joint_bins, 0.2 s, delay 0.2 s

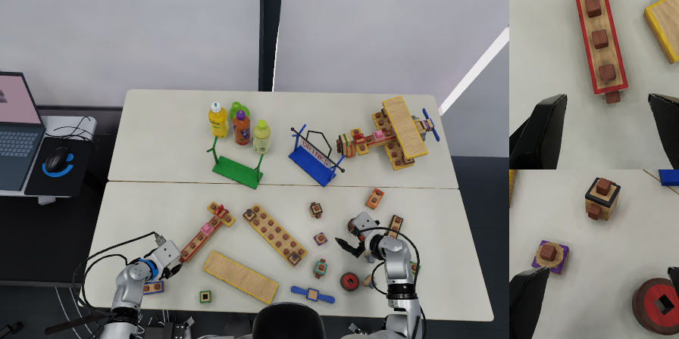R joints -26 -47 2 6 16 36 55, 326 -205 78, 54 53 -65, 70 -71 -1, 81. L joints 22 87 13 -1 -41 9 -46, 237 295 85, 47 -36 -81, -76 -64 -15, 52. Camera 41 49 1048, 44 2 -90, 2 -100 -2

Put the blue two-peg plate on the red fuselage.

128 128 128 128 128 128 128 254 145 129 146 134 151 116 109 167
